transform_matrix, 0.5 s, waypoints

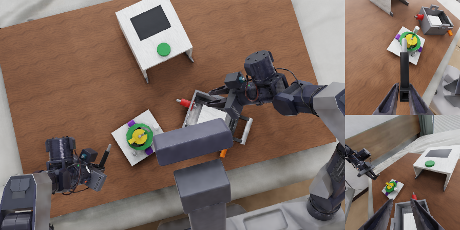R 314 -122 220, 22 75 -62, 76 -53 -38, 32. L 225 226 119, 4 -40 -91, -71 -65 26, 15. Camera 136 39 1342, 15 -4 -99, -28 -96 0
right matrix: 0.614 0.757 0.224 0.314 0.385 -0.534 0.752 -0.122 0.689 -0.376 -0.619 0.220; gripper: 0.032
left matrix: 0.699 -0.713 0.043 0.225 -0.641 -0.652 -0.405 0.226 0.317 0.256 -0.913 0.119; gripper: 0.015

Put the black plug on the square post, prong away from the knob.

right matrix: 0.593 0.743 0.311 0.369 0.047 -0.418 0.907 0.033 0.804 -0.523 -0.283 0.238; gripper: 0.031
left matrix: 0.656 -0.728 0.199 0.335 -0.339 -0.520 -0.784 0.121 0.674 0.447 -0.588 0.187; gripper: 0.000
